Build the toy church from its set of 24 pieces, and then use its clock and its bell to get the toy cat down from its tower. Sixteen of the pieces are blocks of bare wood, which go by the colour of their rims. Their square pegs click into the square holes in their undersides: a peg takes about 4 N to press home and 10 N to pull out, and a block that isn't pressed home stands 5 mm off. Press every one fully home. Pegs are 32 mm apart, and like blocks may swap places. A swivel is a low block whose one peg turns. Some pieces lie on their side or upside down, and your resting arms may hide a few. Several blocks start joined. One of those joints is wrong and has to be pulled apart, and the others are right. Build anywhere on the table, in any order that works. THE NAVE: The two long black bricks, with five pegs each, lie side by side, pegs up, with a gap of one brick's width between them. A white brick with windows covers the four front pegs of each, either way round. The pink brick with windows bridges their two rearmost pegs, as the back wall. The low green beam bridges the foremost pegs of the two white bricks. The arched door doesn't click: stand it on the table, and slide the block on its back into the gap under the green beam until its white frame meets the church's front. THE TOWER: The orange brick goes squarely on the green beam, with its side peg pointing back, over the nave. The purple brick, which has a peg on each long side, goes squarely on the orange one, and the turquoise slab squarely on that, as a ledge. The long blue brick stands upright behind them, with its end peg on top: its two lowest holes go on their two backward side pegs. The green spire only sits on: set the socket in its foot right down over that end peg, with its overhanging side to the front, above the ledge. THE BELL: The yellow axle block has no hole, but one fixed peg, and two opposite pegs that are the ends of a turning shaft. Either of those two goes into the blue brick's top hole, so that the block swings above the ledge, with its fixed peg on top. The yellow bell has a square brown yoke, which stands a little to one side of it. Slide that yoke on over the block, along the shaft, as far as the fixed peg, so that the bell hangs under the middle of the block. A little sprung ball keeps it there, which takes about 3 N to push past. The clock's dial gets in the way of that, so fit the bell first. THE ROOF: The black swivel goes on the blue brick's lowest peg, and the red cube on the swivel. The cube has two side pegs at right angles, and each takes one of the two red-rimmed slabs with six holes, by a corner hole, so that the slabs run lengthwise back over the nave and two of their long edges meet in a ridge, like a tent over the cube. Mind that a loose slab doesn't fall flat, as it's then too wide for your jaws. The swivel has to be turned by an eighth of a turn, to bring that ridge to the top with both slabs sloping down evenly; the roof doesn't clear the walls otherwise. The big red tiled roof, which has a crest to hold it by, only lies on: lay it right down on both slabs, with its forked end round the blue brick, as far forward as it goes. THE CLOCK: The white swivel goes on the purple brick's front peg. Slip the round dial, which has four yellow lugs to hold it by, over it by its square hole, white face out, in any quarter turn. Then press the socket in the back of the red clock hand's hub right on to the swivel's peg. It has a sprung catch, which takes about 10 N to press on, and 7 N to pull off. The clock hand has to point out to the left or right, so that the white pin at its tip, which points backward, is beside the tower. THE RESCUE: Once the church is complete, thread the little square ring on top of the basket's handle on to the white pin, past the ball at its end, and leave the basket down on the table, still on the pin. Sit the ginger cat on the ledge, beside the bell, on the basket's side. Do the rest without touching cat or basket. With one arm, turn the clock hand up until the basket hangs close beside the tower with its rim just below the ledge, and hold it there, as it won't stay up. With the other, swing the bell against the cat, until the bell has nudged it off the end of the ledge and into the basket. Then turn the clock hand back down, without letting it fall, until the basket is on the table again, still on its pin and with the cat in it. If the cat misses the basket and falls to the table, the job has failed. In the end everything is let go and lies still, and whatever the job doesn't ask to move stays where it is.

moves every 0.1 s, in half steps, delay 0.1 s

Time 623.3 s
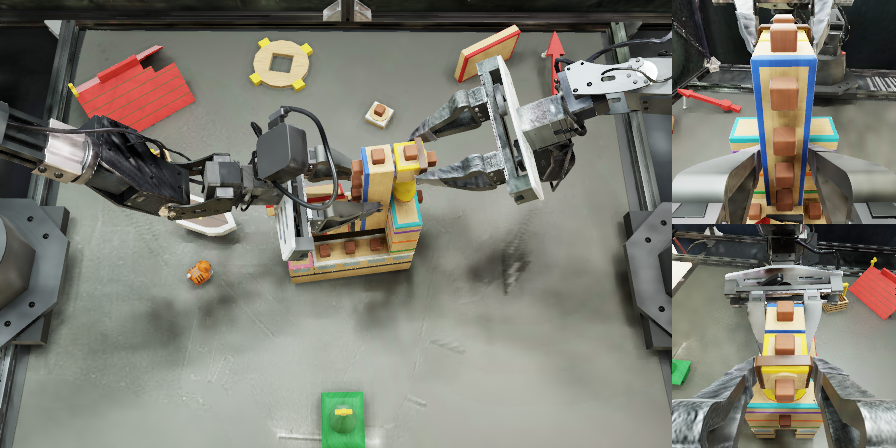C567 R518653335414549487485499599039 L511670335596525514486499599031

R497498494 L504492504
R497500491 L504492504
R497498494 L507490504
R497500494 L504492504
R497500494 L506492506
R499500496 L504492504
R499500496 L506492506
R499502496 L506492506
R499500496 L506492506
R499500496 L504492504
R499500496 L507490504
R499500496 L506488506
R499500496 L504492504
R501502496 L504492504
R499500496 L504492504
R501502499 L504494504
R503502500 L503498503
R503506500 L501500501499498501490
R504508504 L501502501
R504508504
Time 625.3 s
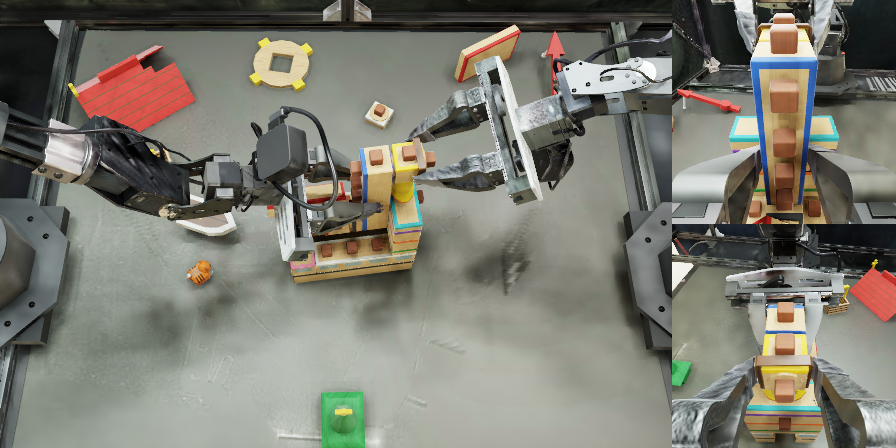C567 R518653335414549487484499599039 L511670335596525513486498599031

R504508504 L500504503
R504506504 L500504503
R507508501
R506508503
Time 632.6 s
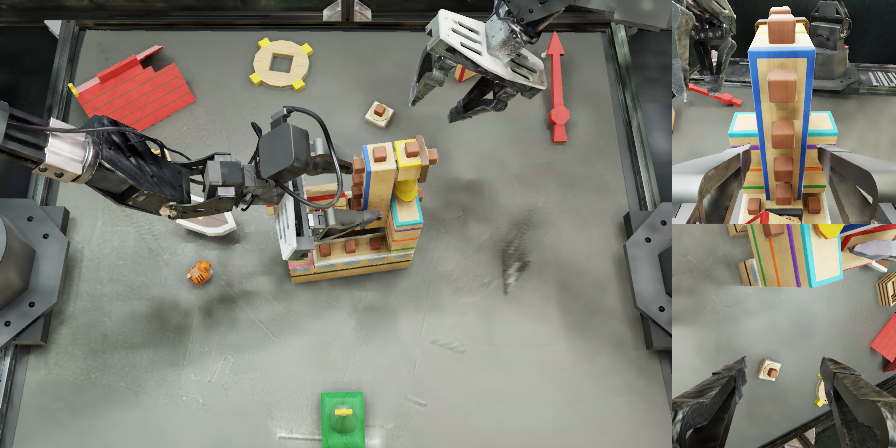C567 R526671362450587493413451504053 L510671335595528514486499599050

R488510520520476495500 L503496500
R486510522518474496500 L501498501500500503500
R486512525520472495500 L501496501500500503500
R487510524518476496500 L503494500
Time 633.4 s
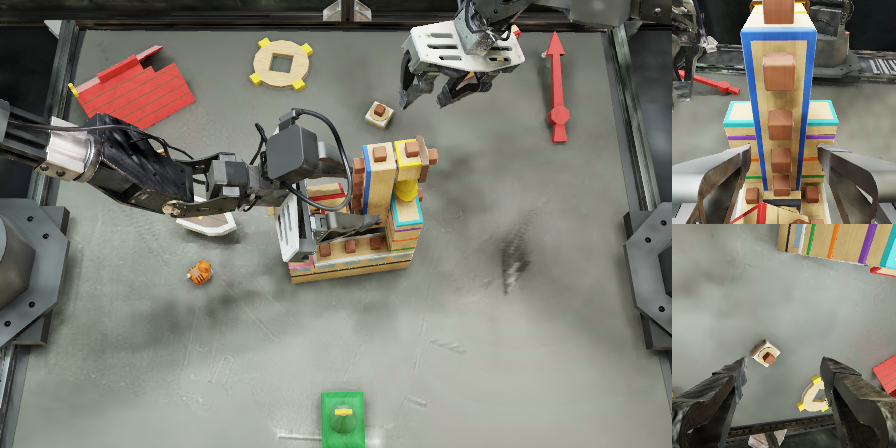C567 R524678369460592498413462469053 L510674335593534513486499599050

R486508525520472495500 L503492503501500501500
R486508522520476495500 L503488500
R486508525518476493500 L503490503500500503500
R484508524518472493500 L501492501
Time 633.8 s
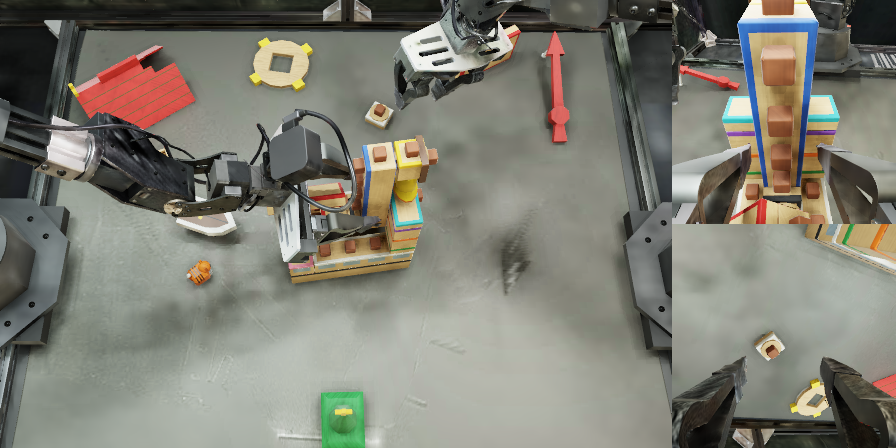C567 R523682373465594502417470453053 L510675335592536513486499599050

R486506522517474495500 L503488503500500500500
R486508522517474495500 L503488503500500500500
R486508525518472493500 L501488504500500503500
R486506522517474495500 L503488503
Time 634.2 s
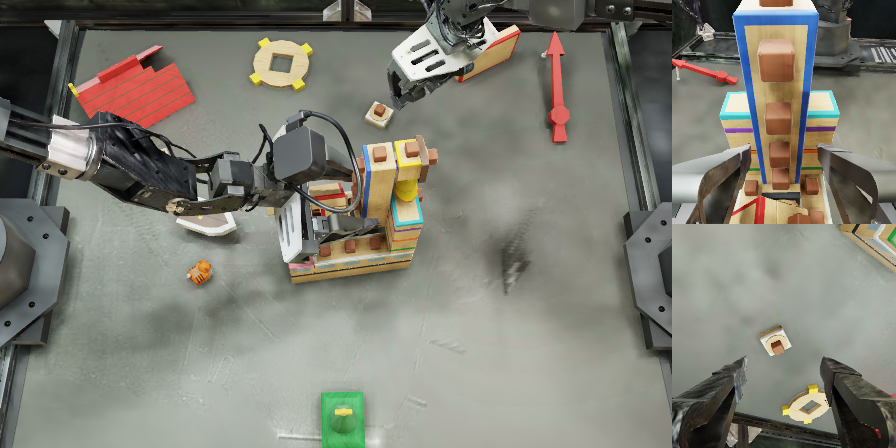C567 R522686377470595505424480438053 L510676335591539513487500599050

R484506521517474495500 L503488506501500501500
R483506520517472495500 L503490506501498501500
R483504517514474495500 L501490504
R479502512516474496500 L503486506500500500500
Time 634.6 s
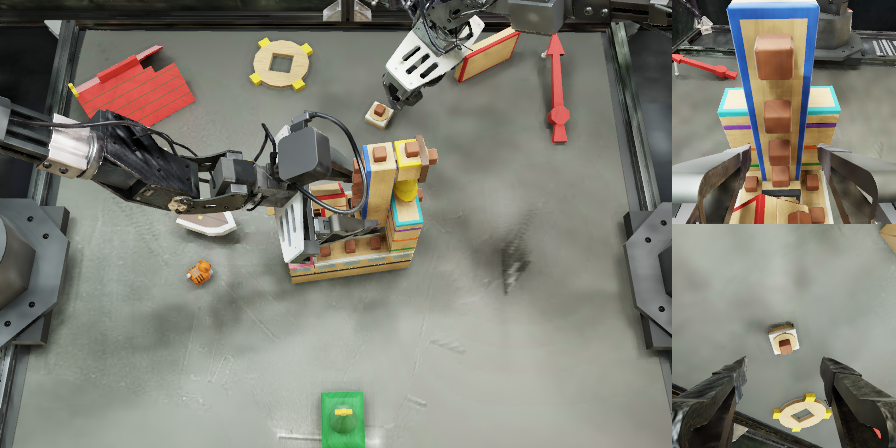C567 R521689380475596508435489425053 L510677335590542513487499599050

R480504508514474495500 L503488503499500501500
R479498507513478499500 L504488504
R482500504508486500500 L503486506
R483498505507492501500 L503486506
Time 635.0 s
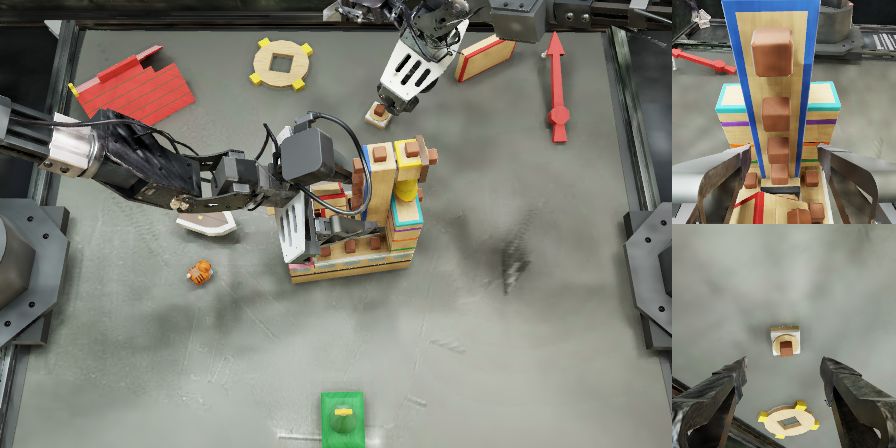C567 R520692381478597511445497416053 L510677335589544512487499599050

R484500504506494503500 L503484506
R483498503504494504500 L503484506
R483498503504494504500 L501486504
R484498501504496504500 L500492506
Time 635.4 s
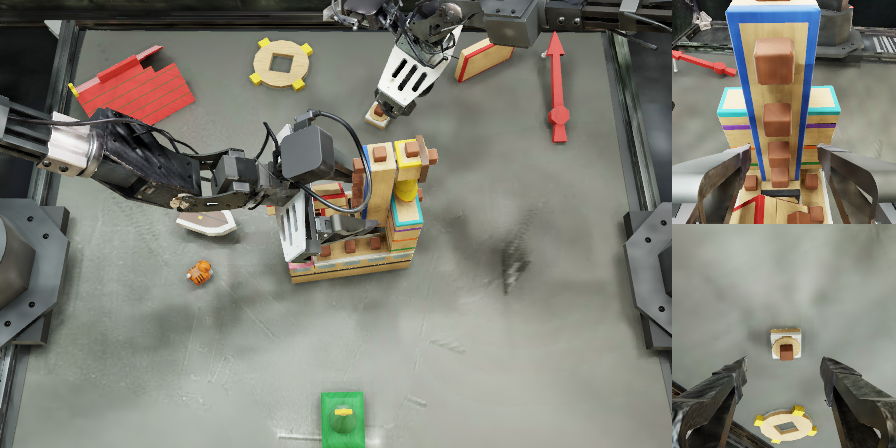C567 R519695381479597511448498415053 L510676335589544512487499599050

R484496504504496504500 L500496503
R484494504506496503500 L500496503
R486492503504496501500
R486492503
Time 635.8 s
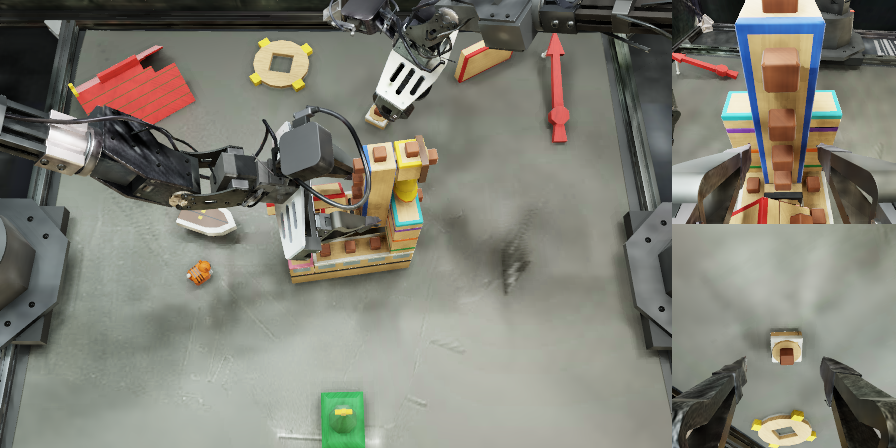C567 R519697381479597512449499414053 L510676335589543513486499599050

R487494504504498504500
R487496504503498506500
R486496503503498506500
R489500503
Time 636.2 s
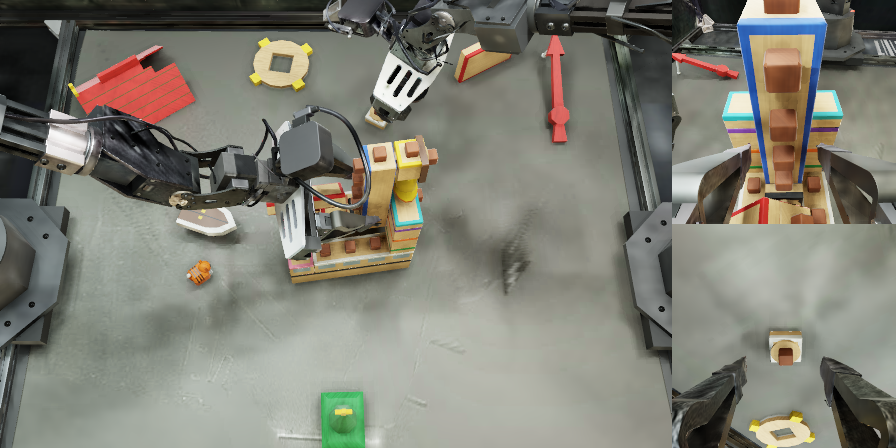C567 R518698382479597512450500413053 L510676335589543513486499599050

R489498503
R491500503
R490492504
R491490503
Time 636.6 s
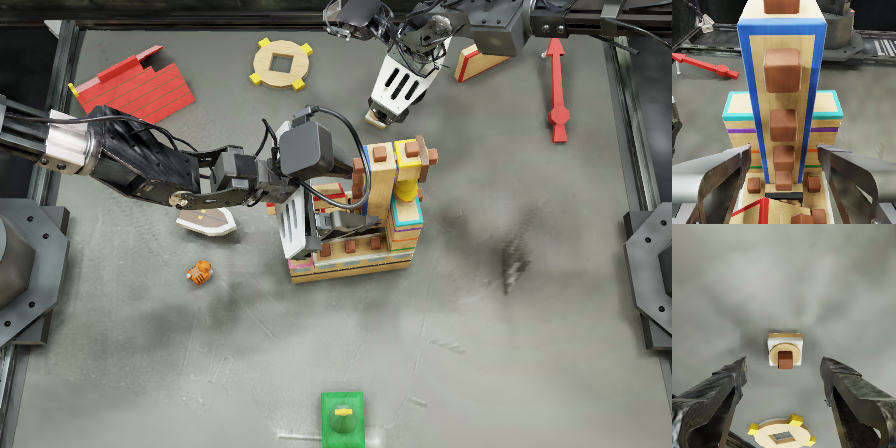C567 R517699382479597512450500413053 L510676335589543513486499599050

R493490501
R493488501
R491488503
R493490501 L500504497
R494490503
R494490500
R494490500
R494490500
R497494500
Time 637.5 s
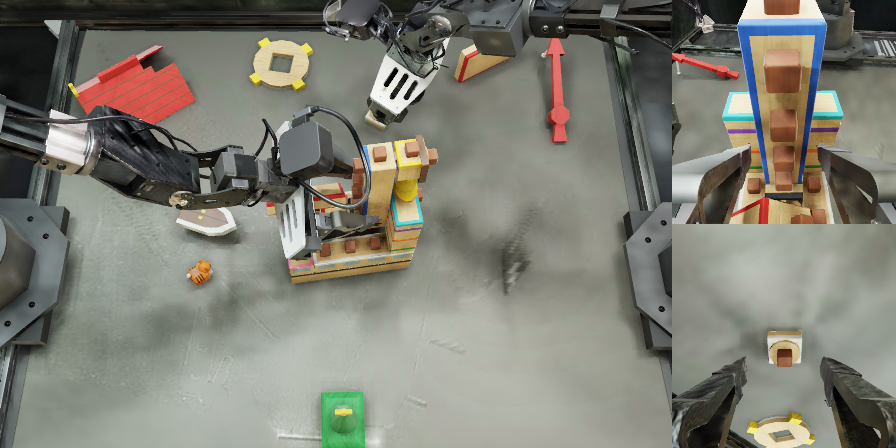C567 R517699382478597513450500413053 L510675335589543513486499599050

R497494500
R499496501
hold
hold
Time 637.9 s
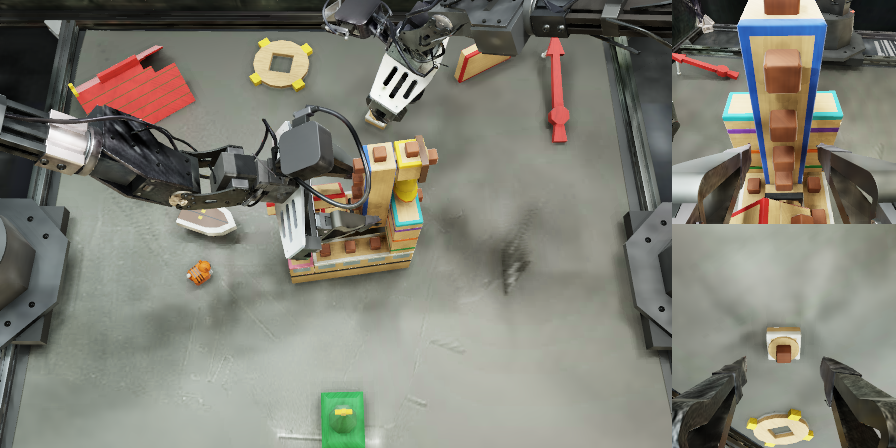C567 R516698382477596513450500413053 L510675335589543513486499599050

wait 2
R499506501
R499518501 L501504501501498501500
R497524503 L501506501
R499528501 L500504500
R500534500 L499506499
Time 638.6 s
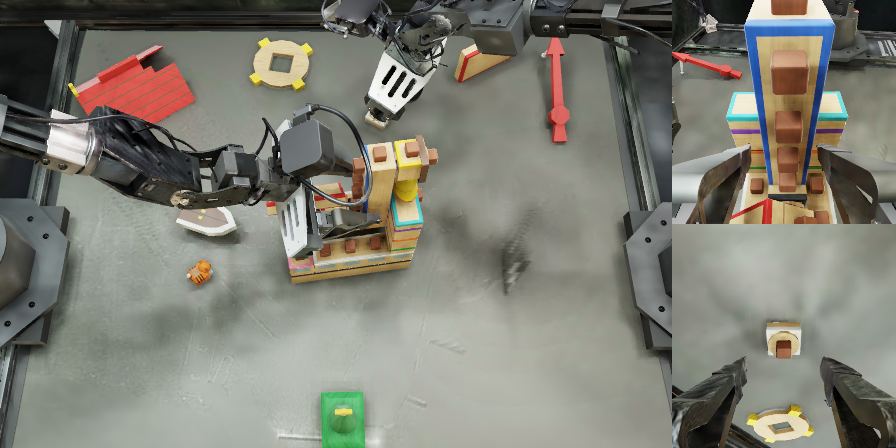C567 R515699383476596514450500413053 L510676336589543514485499599050

R500530500 L500504497
R500530500 L500506494
R500528500 L500504497
R500528500 L500504497
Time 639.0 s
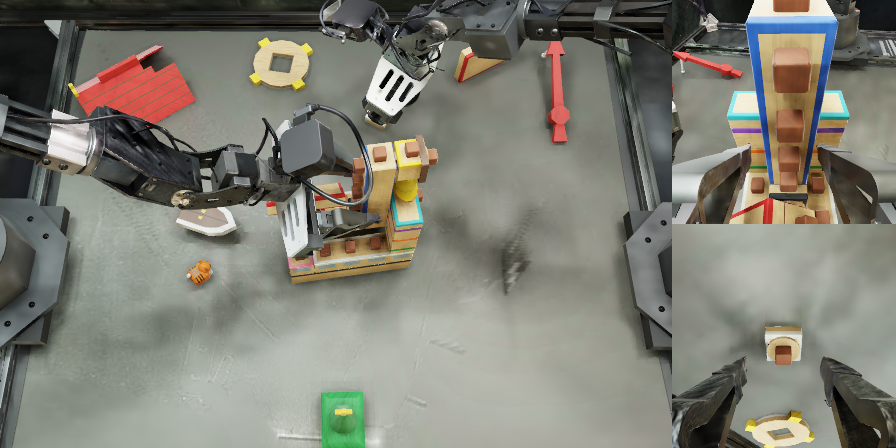C567 R515701383476596514450500413053 L510676336589543514484499599050

R500526500
R500526500
R501526501
R503526500
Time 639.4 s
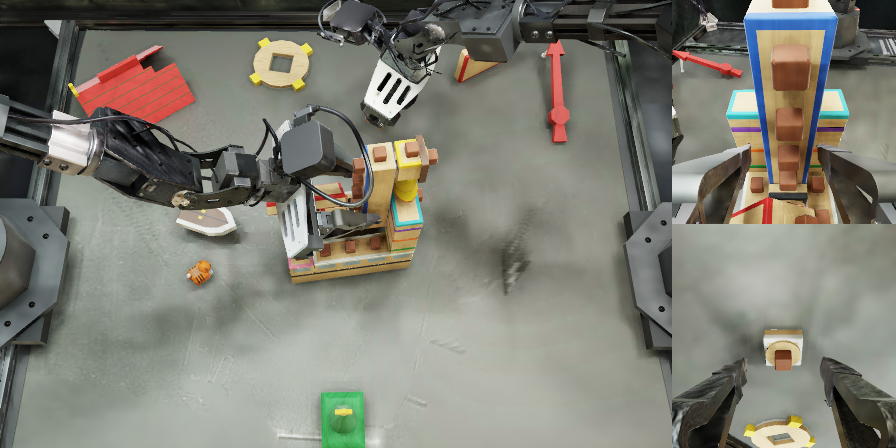C567 R514703383476596514450500413053 L510676336589543514485499599050

R501526501
R501526501
R503528500
R501528501
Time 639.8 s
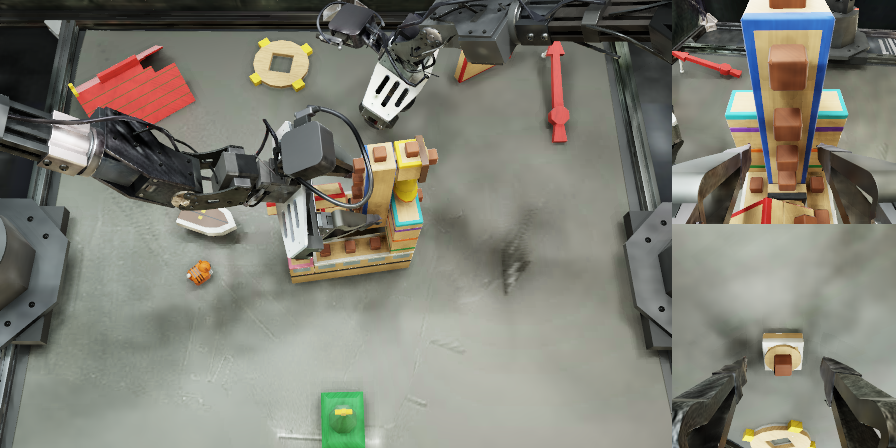C567 R514705383476596514450500413053 L510676336589543514485499599050

R501526501
R503524500
R506520500
R503516500
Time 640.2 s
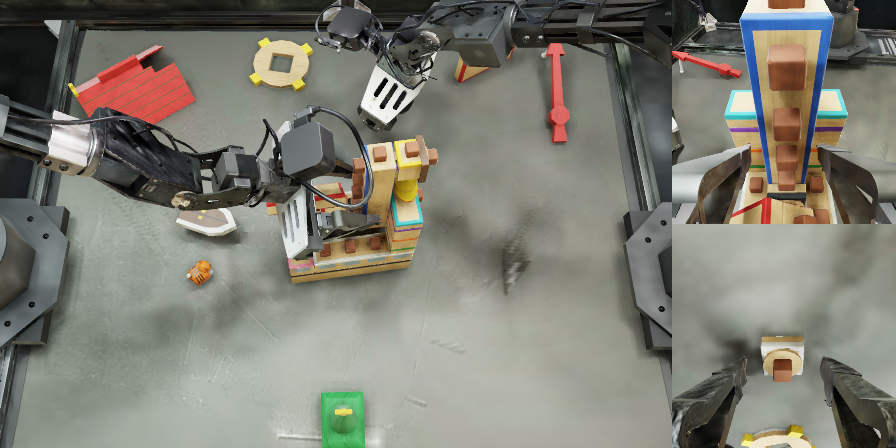C567 R513706384476596514450500413053 L510676336589543514485499599050

R506516500
R504516499
R504514499
R503508500
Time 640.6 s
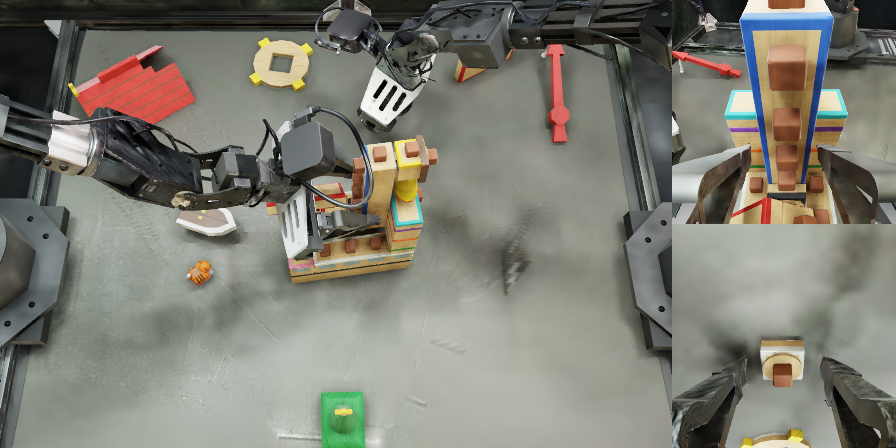C567 R513708383476596513450500413053 L510676336589543514485499599050

R503504500
hold
hold
R503502500499502499460 L500500500500500500460
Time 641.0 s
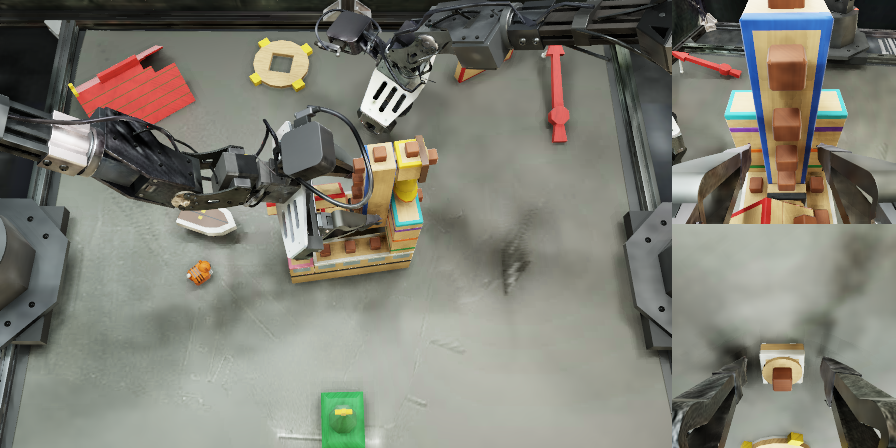C567 R513708383477596513450500413053 L510676336589543514485499599050

R503502500499502499460 L500500500500500500460
R500502500500500500461 L500500500500500500464
R500500500500500500470 L500500500500500500470
R500500500500502500470 L500500503499498499470
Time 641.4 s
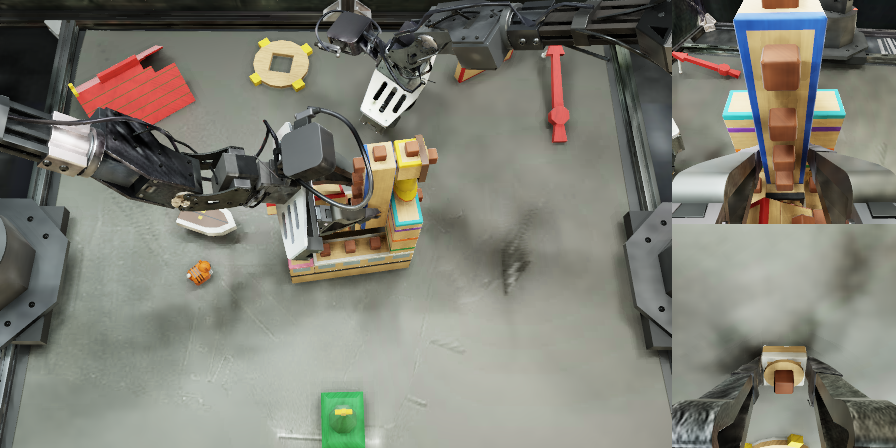C567 R514708383477596513450500413031 L510676336589543514485499599031

R500498503500502500470 L500498503499498499470
hold
hold
hold
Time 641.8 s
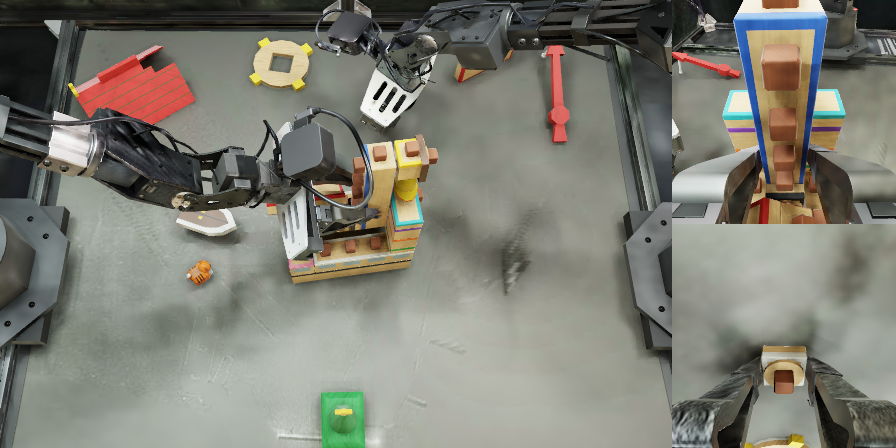C567 R514708383477596513450500413031 L510676336589543514485499599031

hold
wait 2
R497490503501498501490
R493478504503500503490
R493474504
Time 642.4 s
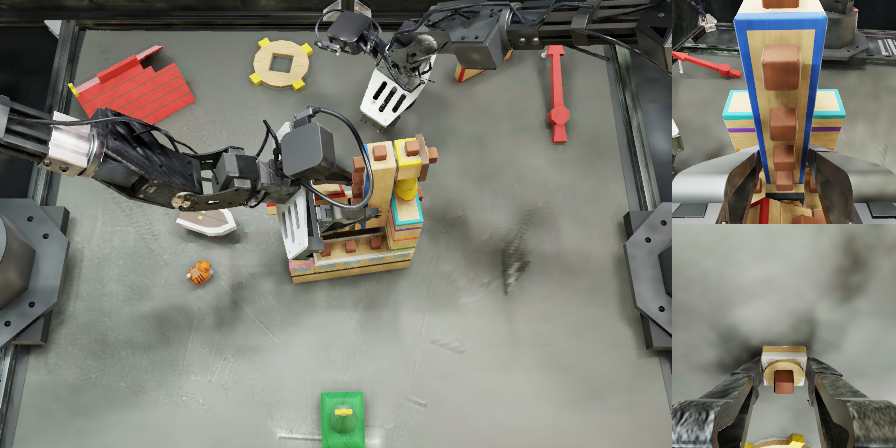C567 R514708383477597513450500414031 L510676336589543514485499599031

R490462504504498504490
R489454506503500506490
R490448504503500506490
R490456501503498506490
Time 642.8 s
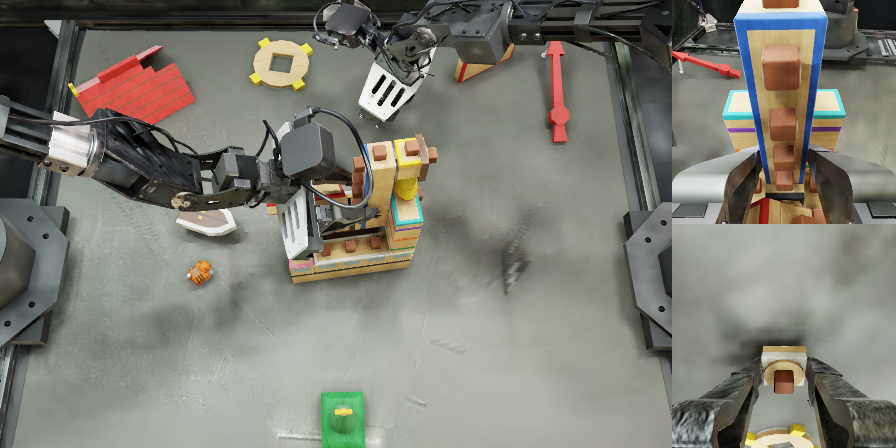C567 R513705384477596514450500414031 L510676336589543514485499599031

R491454503503498506490
R493450501
R494448500
R494446500
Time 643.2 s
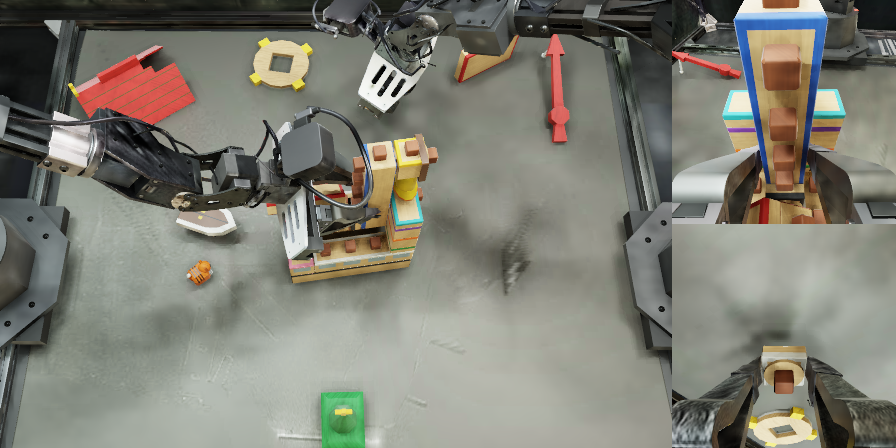C567 R513700385476596514449500414031 L510676336589543514485499599031

R494452500
R501456496497504506490
R509456492491510508490
R511458489489512508490
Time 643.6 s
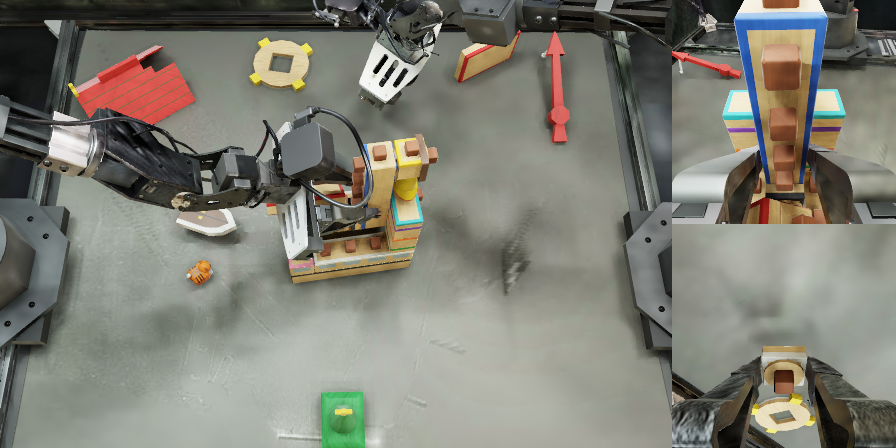C567 R513694384476596513449498414031 L510676336589543514485499599031

R521468488486516508490
R529480481482520507490
R531486481480522508490
R530484476477522508490
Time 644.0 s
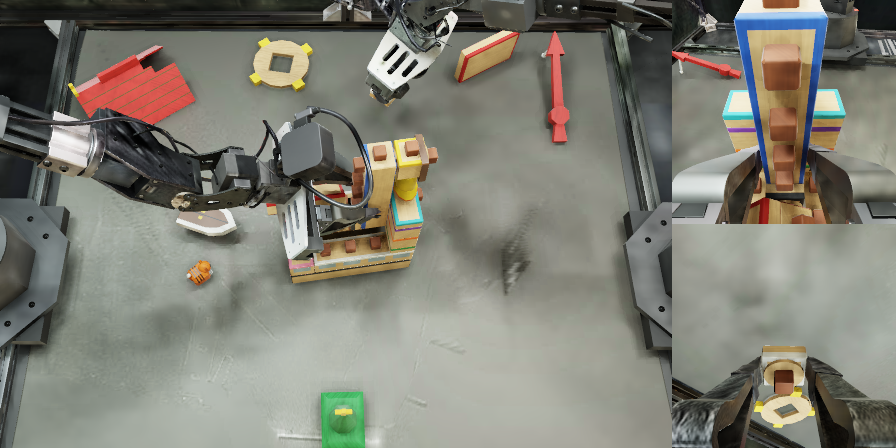C567 R515691382473596507441489420031 L510676336589543514485499599031

R530484476476524510490
R527486476479522510490
R527484476479522510490
R527482476479524510490
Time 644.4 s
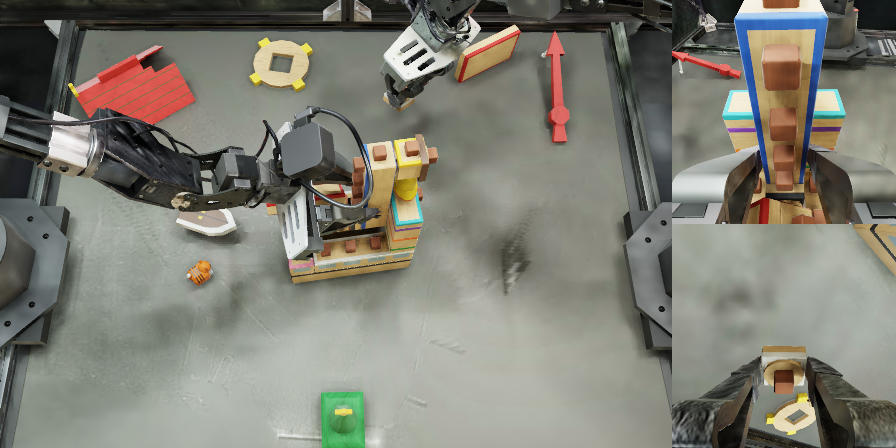C567 R520689378468595498431475431031 L510676336589543514485499599031

R523484478480522508490
R523484478479522510490
R524482476477522511490
R521486476479520510490
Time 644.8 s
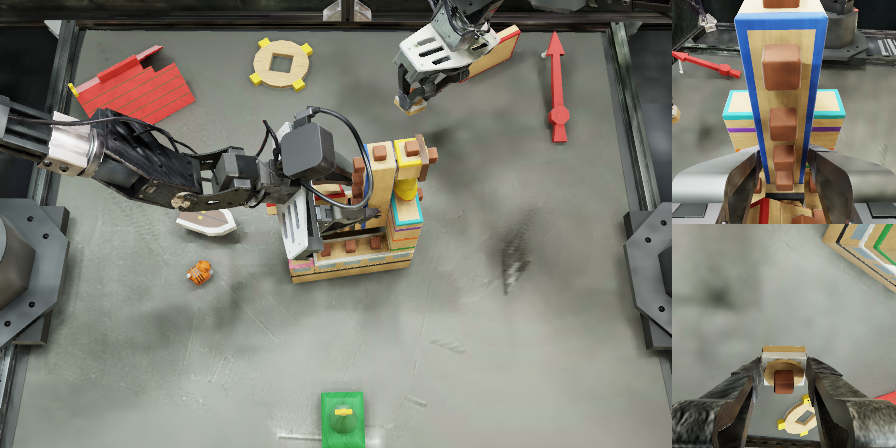C567 R523687375463592491425464445031 L510676336589543514485499599031

R521484479479522510490
R520482475476526510490
R517484480480520508490
R517484478479520510490
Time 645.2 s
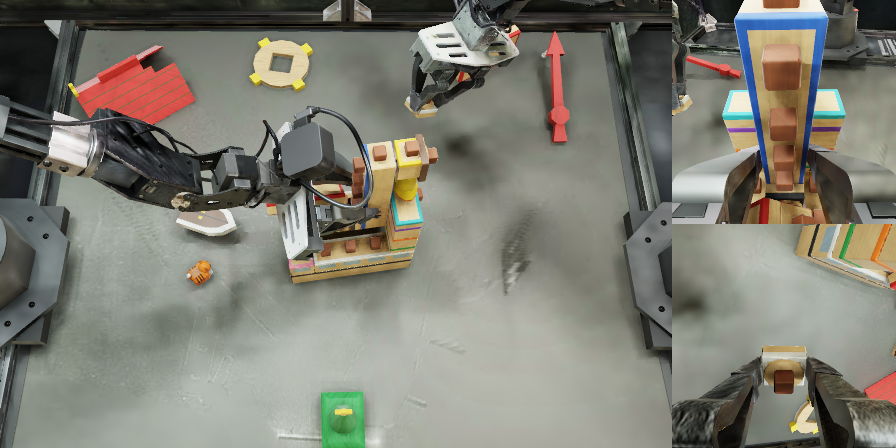C567 R526684372456588485420454461031 L510676336589543514485499599031

R517484472476524510490
R516486476477520508490
R516488473477518508490
R516492468474520508490
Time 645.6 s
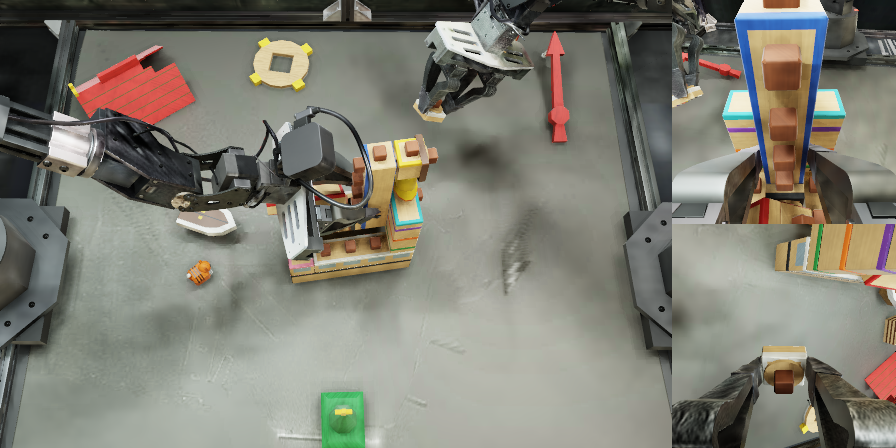C567 R528682368449584480419446478031 L510676336589543514485499599031

R516494470477520505490
R512492469477518505490
R513494465474518505490
R513496465474518505490
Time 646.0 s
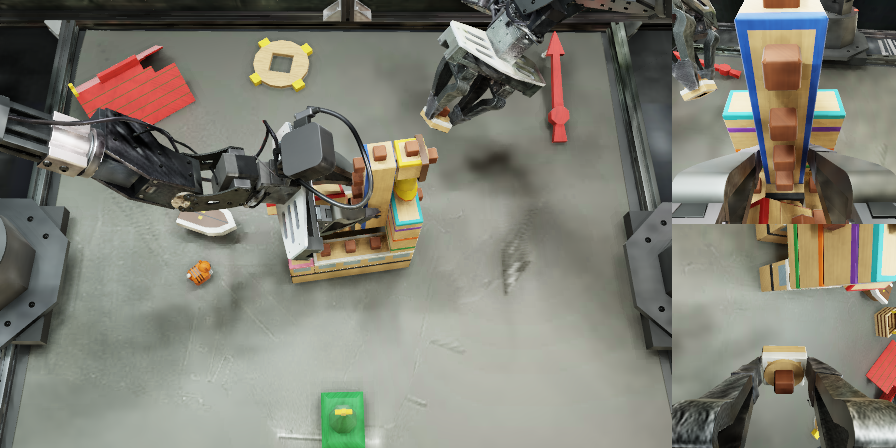C567 R530680364444579475420441495031 L510676336589543514485499599031

R512496466474518505490
R512496463474518505490
R510498462473516504490
R512498463472518505490
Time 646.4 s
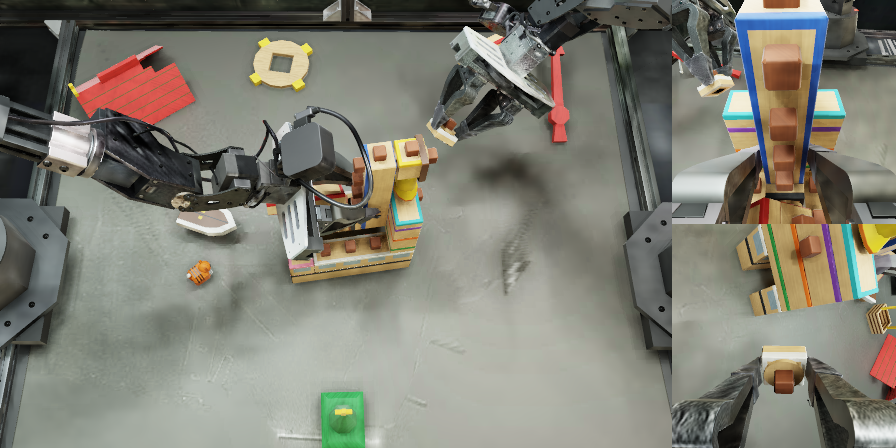C567 R531679359438573470422439513031 L510676336589543514485499599031

R512496463470520504490
R510498468473518504490
R512496466472518505490
R513496465469520505490
